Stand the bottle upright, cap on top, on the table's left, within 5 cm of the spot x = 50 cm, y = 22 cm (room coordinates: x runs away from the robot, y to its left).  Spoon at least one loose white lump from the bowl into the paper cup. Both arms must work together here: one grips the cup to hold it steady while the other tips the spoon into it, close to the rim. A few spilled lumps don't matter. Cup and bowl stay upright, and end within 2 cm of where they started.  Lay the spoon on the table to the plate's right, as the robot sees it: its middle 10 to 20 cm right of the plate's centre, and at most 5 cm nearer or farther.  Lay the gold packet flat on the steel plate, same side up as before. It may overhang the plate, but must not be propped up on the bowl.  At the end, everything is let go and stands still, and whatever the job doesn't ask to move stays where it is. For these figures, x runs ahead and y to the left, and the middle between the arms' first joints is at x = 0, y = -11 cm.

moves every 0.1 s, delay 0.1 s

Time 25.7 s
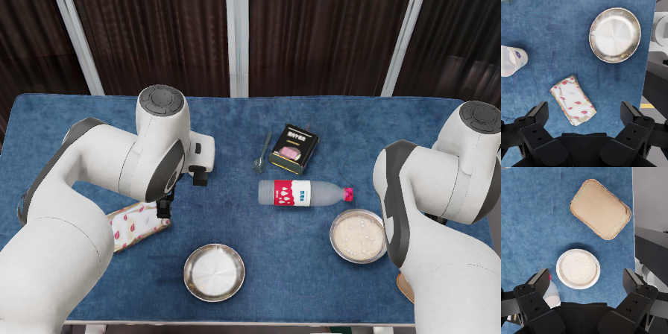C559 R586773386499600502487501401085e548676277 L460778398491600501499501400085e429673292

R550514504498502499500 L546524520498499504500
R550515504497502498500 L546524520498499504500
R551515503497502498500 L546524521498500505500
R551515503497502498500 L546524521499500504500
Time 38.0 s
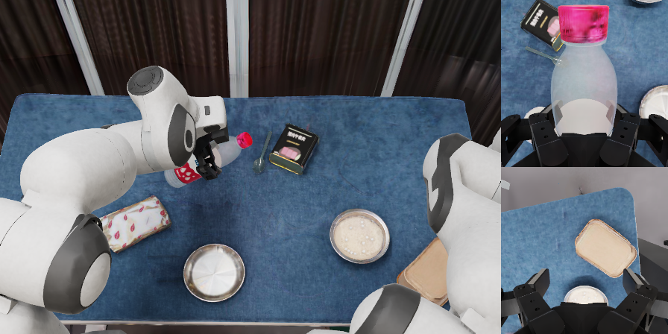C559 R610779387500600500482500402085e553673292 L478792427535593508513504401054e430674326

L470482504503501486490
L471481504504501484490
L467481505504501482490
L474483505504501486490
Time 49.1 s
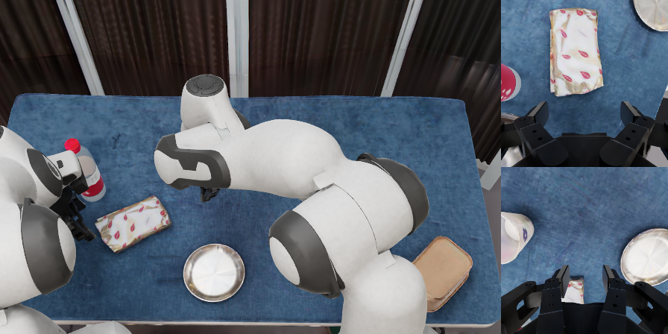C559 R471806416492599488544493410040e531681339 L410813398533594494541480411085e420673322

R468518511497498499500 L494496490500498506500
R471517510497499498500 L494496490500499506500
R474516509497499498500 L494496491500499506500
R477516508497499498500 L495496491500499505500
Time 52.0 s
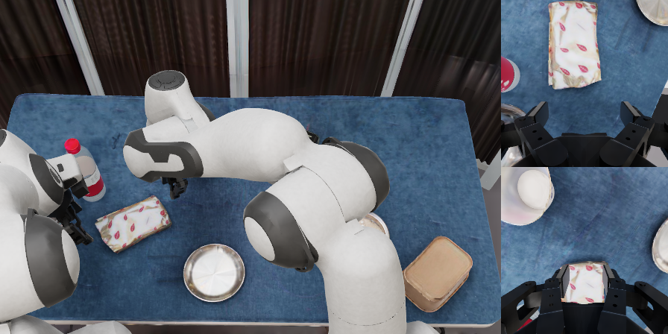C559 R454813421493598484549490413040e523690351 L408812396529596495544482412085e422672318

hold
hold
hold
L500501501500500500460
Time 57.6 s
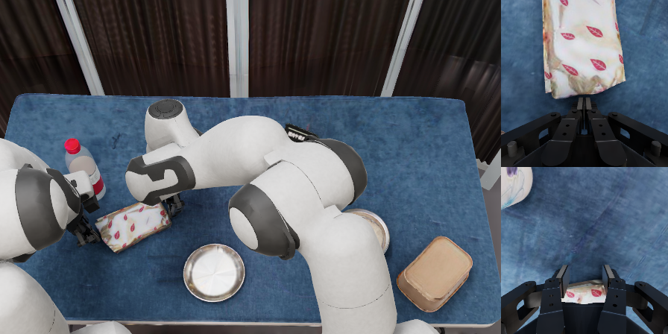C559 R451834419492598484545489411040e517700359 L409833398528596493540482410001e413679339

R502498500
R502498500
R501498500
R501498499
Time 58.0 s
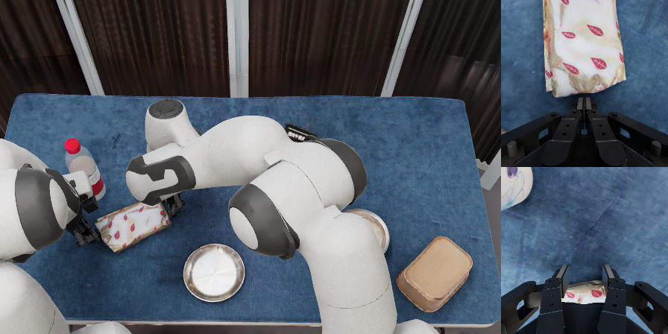C559 R451834419492598484545489411040e517700359 L408833398528596494540482410001e413679339

R501498499
R501498499
R501498499
R501498499
R501498499
R498498498 L503499502
R495498496 L506499503
R492498495 L509499504
R491498494 L511499505
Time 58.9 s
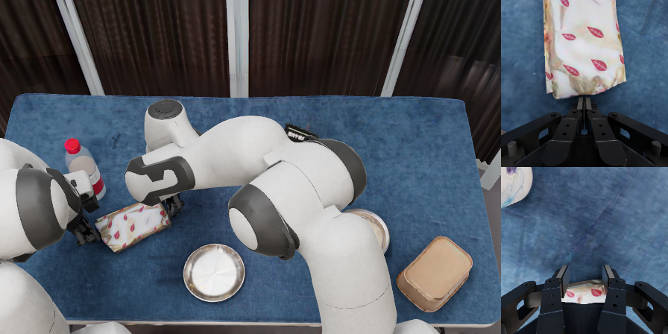C559 R451834418492598484545489411040e517700358 L409833398528596494539482410001e413679339

R491498495 L510500504
R491498495 L511500505
R491498495 L511500504
R491499495 L511500504
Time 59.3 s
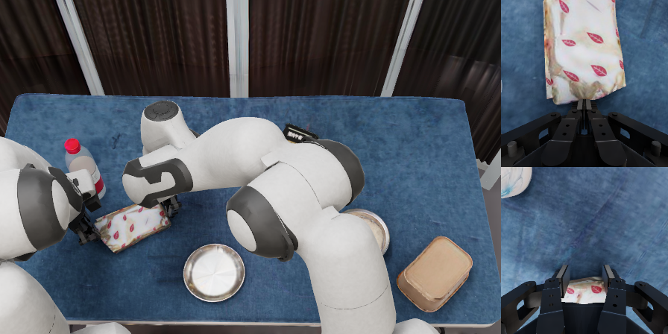C559 R450834418493599484545489411040e516700358 L410832399528596494539483409001e414679339

R492492496 L510493504
R492485496 L509487503
R492475496 L509476503
R493465494 L510467502
R494463494 L508465500
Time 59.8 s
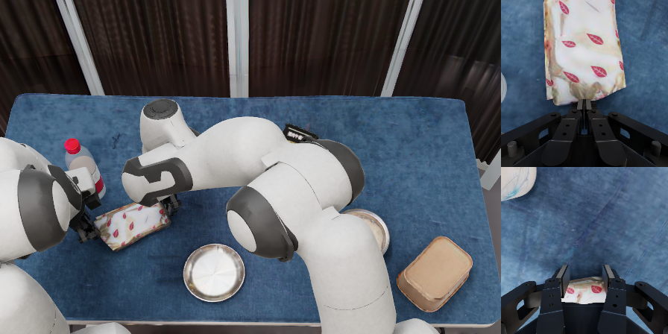C559 R450831419493599485545489411040e517698357 L410830400529596494539483409001e415678337

R495464493 L506466497
R495474491 L506476495
R495484490 L506485494498500502499
R495491489 L506493492497500502499
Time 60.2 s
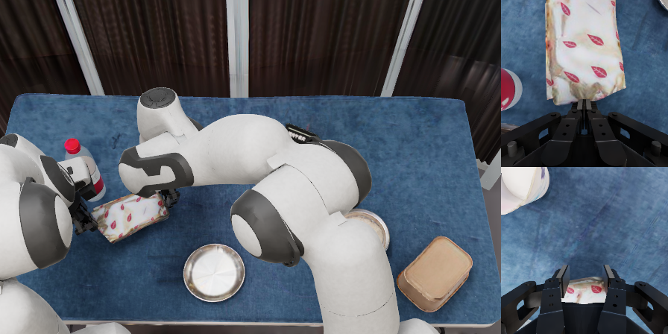C559 R450824420494599486545490411040e518696355 L410822401530595496539484409001e417676331

R495495488 L507497491497500502499
R495495489 L507498491497500502499
R495495489 L506498492497499502499
R495495489 L506498492497499502499
R495495489 L506498492497499502499
R495495489 L506498492497500502499
R495495489 L506498492497500502499
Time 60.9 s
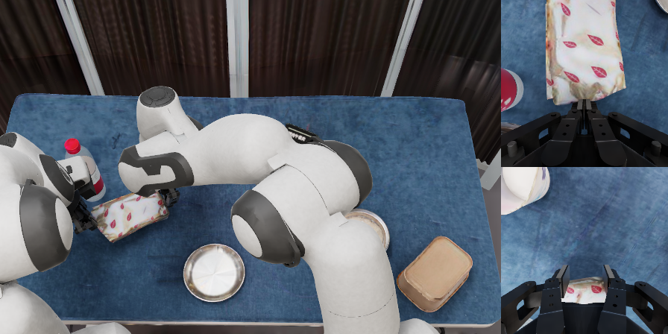C559 R450823420494599486545490411040e518695354 L410822401530595496539483409001e417675330

R495495490 L506497493498500502499
R495495491 L506497494
R495495492 L506497495
R495495493 L507496495
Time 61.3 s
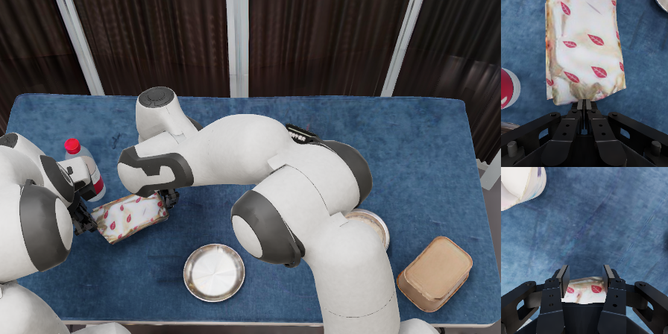C559 R450823419494599485545489411040e518695354 L410822400530595495539483409001e417675330

R496496494 L507496496
R496497495 L507496496
R496497495 L507496496
R496498495 L507496496
R496498495 L507496496
R496498495 L507496496
R496498496 L507496496
R496498496 L507496497
R496497496 L507496497
R496498496 L507496497
R496498496 L507496497
R507498486499504502500 L519496492498503502499
R519498477499507502500 L531496488498506502499
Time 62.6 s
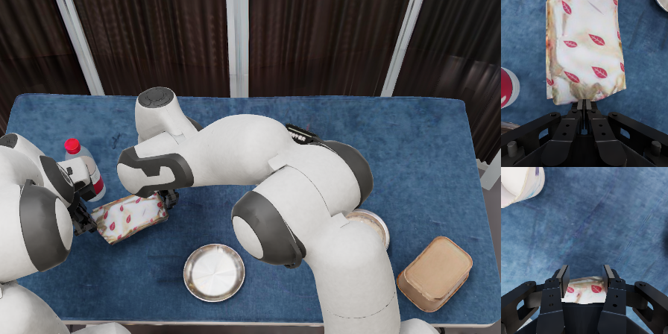C559 R450823418494599485545489411040e519694353 L410822400530595495539483409001e417675330

R527497471500509503500 L539496485499508502499
R532496467500511503500 L545495482499509502499
R534495466501512503500 L546494481500510502499
R532495466501511503500 L544494481500509502499
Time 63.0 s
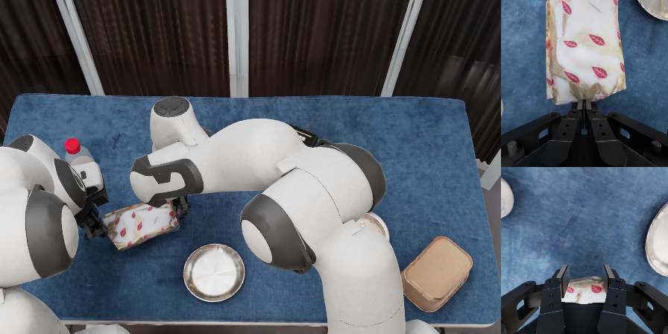C559 R459823411494598483538487408040e522690349 L418823397529595491531481407001e419675329

R531495467502511504500 L544495481501509502499
R531495468502511504500 L545495482501509501499
R530495470502511503500 L544496483501509501499
R530494470502511503500 L545496483501509501499
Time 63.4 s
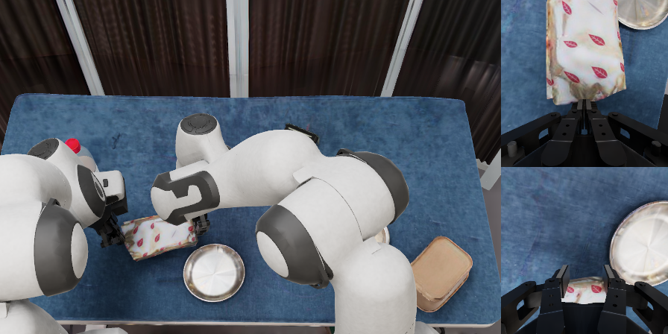C559 R470823402492598484528486405040e528683342 L428822392527595487521481404001e423674325

R530493471503512503500 L545496483501509501499
R528493472503511503500 L544496483501509501499
R529493472503511503500 L545497482501509500499
R529493472503511503500 L546497482502509500499
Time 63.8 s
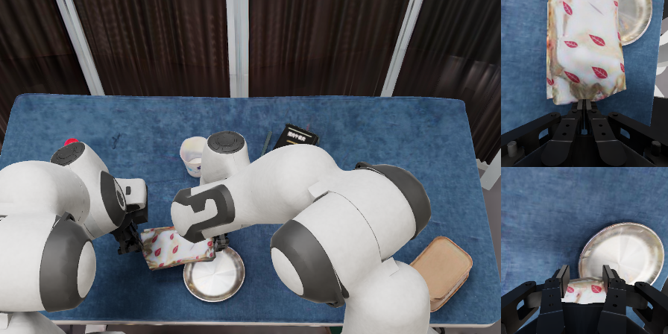C559 R482824392490598484517486403040e532678334 L439822387525595484511481402001e426673322

R527492475504510503500 L544497482502509500499
R528493476504510503500 L545498482502509501499
R528493476504509503500 L545498481501510500499
R524493480504508503500 L541499482501509500499
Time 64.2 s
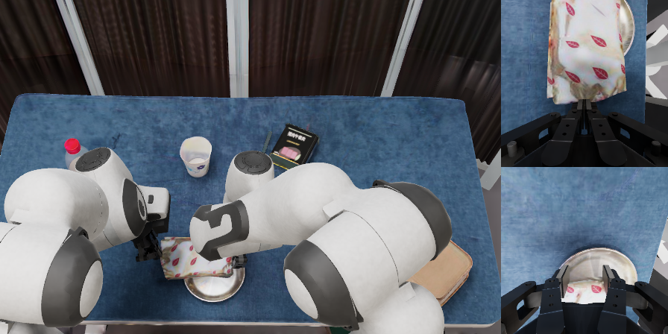C559 R493824382489598485505485401040e536675326 L449822383524595482501481402001e429673320

R516501487505505502500 L534508486501506500499
R509509494505503502500 L526517489501504501499
R500514501504501503500 L518522492
R496517505503499503500 L513526494
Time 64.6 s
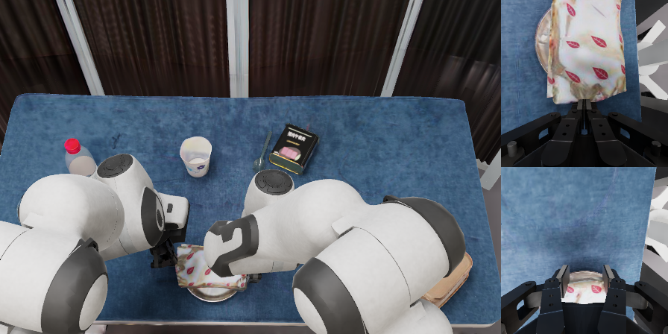C559 R501826375487598488497487401040e538674321 L457824379521596482493483402001e431673320

R495515509503498502500 L509523496
R495513510502498502500 L506519497
R499509510 L502512498
R503505510 L498506501
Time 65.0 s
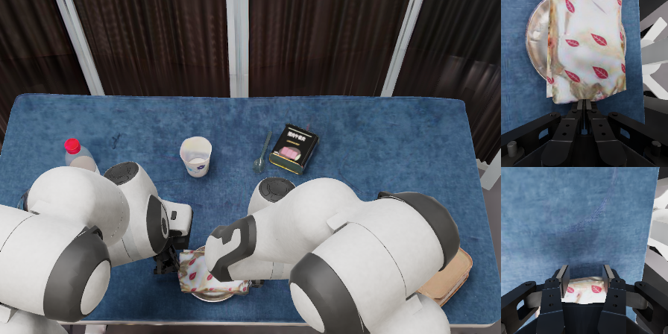C559 R501829375487598488497488401040e537674323 L457828378521596481494482402001e431674325

R507502510 L494502503
R511500510 L490500503
R513490510 L487490503
R514481509 L486481502
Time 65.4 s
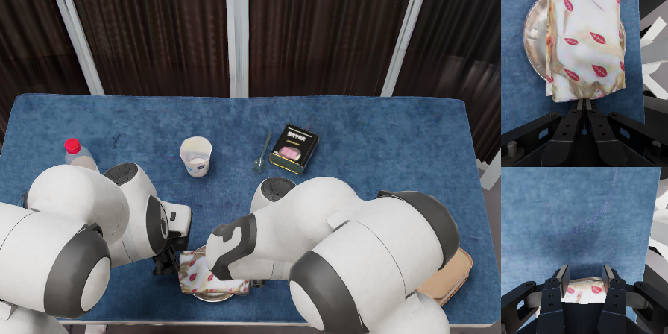C559 R502829375487598488497488401040e537674322 L457828378521596481494482402001e431674325

R513465507 L487465503
R511451506 L489451503
R511441505 L489442504
R511437503 L488438503503500502499
